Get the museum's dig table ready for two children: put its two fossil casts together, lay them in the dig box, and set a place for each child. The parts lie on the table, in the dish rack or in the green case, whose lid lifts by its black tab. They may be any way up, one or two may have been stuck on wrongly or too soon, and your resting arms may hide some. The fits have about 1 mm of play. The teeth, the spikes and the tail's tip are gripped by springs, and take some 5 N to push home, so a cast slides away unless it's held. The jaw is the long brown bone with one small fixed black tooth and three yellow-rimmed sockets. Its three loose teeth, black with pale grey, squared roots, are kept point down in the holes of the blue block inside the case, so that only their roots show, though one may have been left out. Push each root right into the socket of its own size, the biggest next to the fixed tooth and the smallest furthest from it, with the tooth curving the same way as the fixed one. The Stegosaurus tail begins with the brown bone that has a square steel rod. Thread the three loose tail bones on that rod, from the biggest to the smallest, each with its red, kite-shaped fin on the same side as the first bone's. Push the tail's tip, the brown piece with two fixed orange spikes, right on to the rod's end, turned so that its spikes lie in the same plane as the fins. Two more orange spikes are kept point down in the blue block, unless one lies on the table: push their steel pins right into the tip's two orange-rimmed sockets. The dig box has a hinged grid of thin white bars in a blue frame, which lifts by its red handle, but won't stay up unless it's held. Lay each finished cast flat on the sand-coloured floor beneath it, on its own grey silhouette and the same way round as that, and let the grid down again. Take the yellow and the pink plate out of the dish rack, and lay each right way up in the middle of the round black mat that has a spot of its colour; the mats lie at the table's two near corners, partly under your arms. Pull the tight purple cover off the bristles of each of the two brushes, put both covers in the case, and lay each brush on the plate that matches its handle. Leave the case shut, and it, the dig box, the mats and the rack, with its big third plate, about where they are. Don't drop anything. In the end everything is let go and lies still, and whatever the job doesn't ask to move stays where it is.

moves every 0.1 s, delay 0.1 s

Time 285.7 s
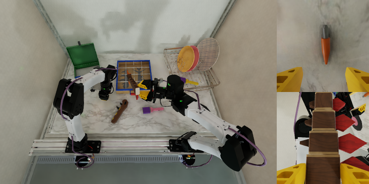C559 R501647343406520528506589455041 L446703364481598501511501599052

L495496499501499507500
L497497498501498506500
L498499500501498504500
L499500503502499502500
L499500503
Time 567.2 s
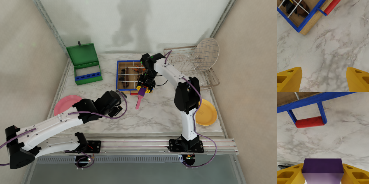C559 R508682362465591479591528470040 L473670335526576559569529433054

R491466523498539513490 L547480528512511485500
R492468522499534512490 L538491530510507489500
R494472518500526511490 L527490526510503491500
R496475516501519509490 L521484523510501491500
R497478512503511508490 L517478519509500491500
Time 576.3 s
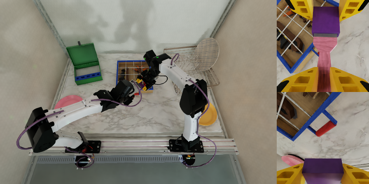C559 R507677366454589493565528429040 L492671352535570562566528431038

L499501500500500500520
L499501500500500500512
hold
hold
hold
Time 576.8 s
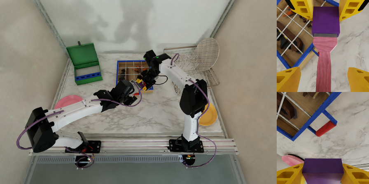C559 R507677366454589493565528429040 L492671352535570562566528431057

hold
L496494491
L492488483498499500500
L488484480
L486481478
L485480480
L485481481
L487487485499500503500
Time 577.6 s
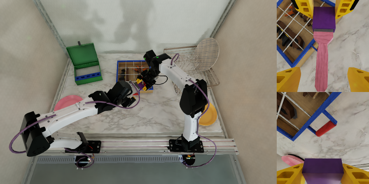C559 R507677366454589493565528429040 L490666347536570562567527430057

L490492488500501503500
L492496492499500503500
L493497493
L496498497500499501500
L499498502
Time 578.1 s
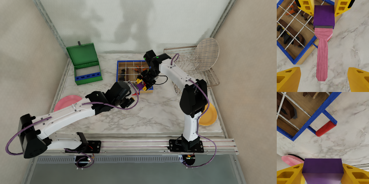C559 R507677366454589493565528429040 L489665346536570561566527430057

L499498502
L499498501
L499498501
L499498501
L499498501
L499498501
L499498501
L499498501
L499498501
L499498501
L499498501
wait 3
L499502499
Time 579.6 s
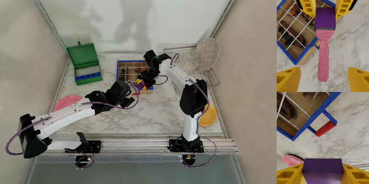C559 R507677366454589493565528429040 L489664346536570562567528431057

L499502499
L501516501498503501500
L502529504496507502500
L505533507496507502500
L507534507496507501500
L511527506497506499500
L512522507498505498500
L509516505498503497500
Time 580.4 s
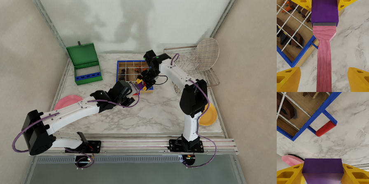C559 R507677366454589493565528429040 L489672350535572560564528428057

L506513501498502497500
L504510498498503497500
L503510497498503498500
L502504499500502499500
L501498502502501499500
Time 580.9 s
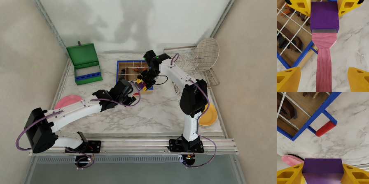C559 R507677366454589493565528429040 L491672352536571560564528428057

L501498502
L502499501
L502499501
L502499501
L502499501
L502499501
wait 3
L499502499
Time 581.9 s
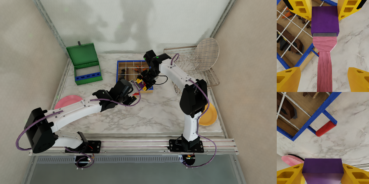C559 R507677366454589493565528429040 L492671352537570561564528428057

L498503498
L498503498
L498503498
L499502499499500500466
L500501499500500500466
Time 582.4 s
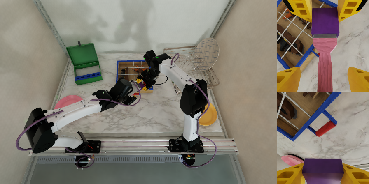C559 R507677366454589493565528429040 L492671353538569561564528428050

L500501499500500500460
L500501499500500500475
L499501499500500500490
L499501499
L499502499
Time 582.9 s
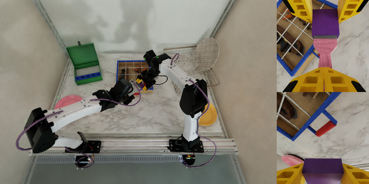C559 R507677366454589493565528429040 L492671353538569562564528429000

L499502498
L499502498
L498502498
L498503498
L498502498
L498502498
L498502498
L498502498
L498503498
L499502498
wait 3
L499500499500500501540
L499500499499500501540
L498500499499500501540
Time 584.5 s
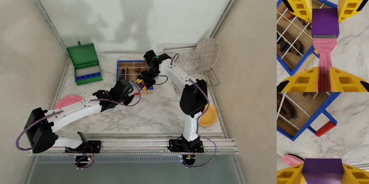C559 R507677366454589493565528429040 L492671353538569562564528429038

L499500499500500501520
L499501499499500501512
hold
hold
hold
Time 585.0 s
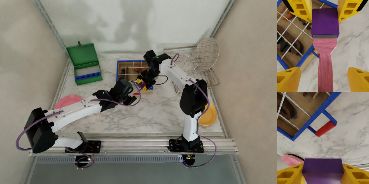C559 R507677366454589493565528429040 L492671353538569561564528429057

hold
L498488493500500499500
L496475487501499497500
L493471484501499497500
L492469483501499497500
L492473484
L491478485
L493485489
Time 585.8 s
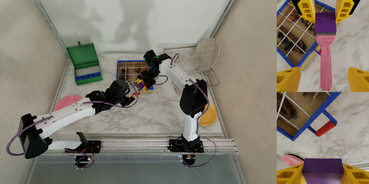C559 R507677366454589493565528429040 L490664348540567562564528428057

L495488493500500500500
L497491496
L499491497500499499500
L499498500500498500500
L499506502499499501500
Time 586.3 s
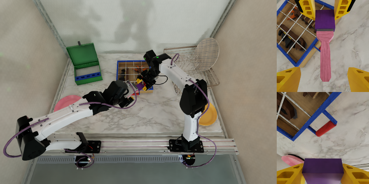C559 R507677366454589493565528429040 L488663346539568562564528428057

L499506502
L499505502
L500505501
L500505501
L500505501
L500505501
L500505501
L500505501
L500504501
L500503501
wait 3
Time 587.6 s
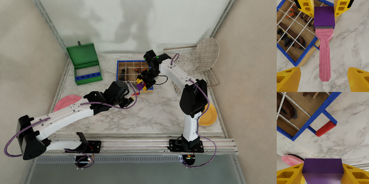C559 R507677366454589493565528429040 L488664346539569561563528428057

hold
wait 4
L502509503498498499500
L504519506496497499500
L506522508496499500500
L509519509498502500500
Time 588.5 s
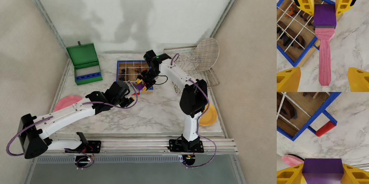C559 R507677366454589493565528429040 L488668348537570561564528429057

L511511509500503498500
L512508510501503497500
L510504506500502497500
L508501503500501497500
L506498499500502498500
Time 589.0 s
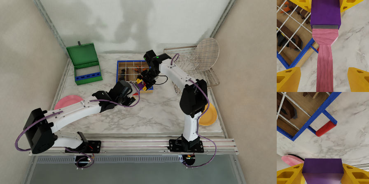C559 R507677366454589493565528429040 L490674352536571560565527429057

L505498498
L503497499501502500500
L502495500502501500500
L502495500
L503495499
L502496499
L502496499
L502496499
L502496499
L502496499
L502496499
L501496500
L501496500
L501496500
L501496500
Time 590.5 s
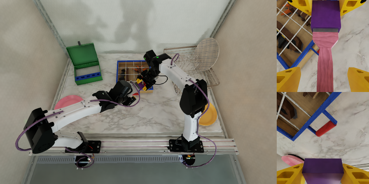C559 R507677366454589493565528429040 L491673352537570561565527429057

L501496500
L501496500
L501496500
L501496500
L501496500
L504493499500501502500
L506489497500502504500
L506490497499501503500
L501500496497500503500
L496511496496499505500
L495513496496500506500
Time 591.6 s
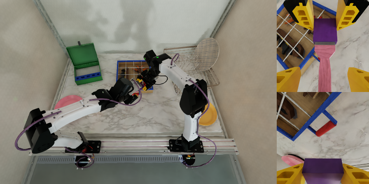C559 R507677366454589493565528429040 L494667352540567562565528429057

L494515498496499505500
L493518499497499504500
L493518499497499504500
L493518499497499504500
L495516499497499503500
L495515499497499503500
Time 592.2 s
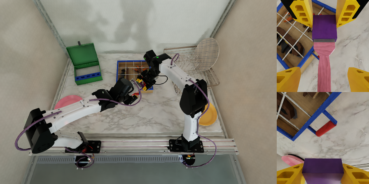C559 R507677366454589493565528429040 L493669352539568562564528429057

L496513499497499502500
L497511500498499502500
L497511500498499502500
L497511500498499502500
L497511500498499502500
L497511500498499502500
L498509500
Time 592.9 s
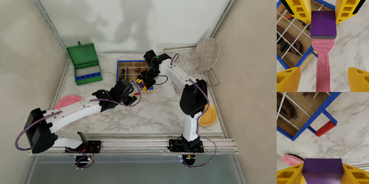C559 R507677366454589493565528429040 L493670352538570561564528428057

L499505501
hold
hold
hold
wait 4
L500499500500500500466
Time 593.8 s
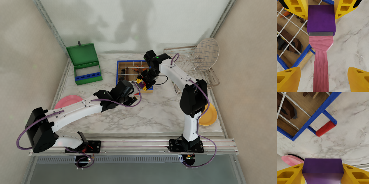C559 R507677366454589493565528429040 L492672351537571560564528428057

L500499499500500500466
L501499499500500500460
L501499499500500500475
L501499499500500499484
L501499499500500499484
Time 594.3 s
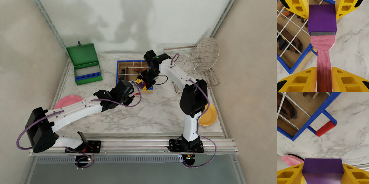C559 R507677366454589493565528429040 L492672352536571561564528428017

L501499499500500500484
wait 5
L499502500503503496490
L497504501506506493490
R507502508503502497490 L492509497503505496490
R513504516506504495490 L487512492499504502490
R521506524509505492490 L482518486494504508490
